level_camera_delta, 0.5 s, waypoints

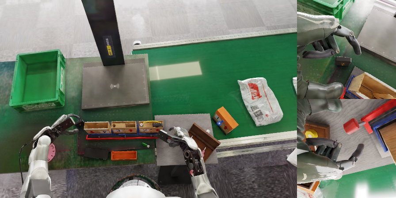R 121 1250 344, -41 90 -10, 0 11 99, 69, tips 23 102 125, 22 181 122, 2 108 56, -15 114 66, -36 110 60. L -417 1156 396, 73 69 1, 1 1 -100, 58, tips 21 -105 128, 23 -175 127, 2 -109 60, -15 -115 69, -37 -114 64. Camera 1300, -1 90 43, 100 1 0

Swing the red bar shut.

R500508500500500500505t500500500i500500500 L499501500500501500504t500499499i500501500m500500500
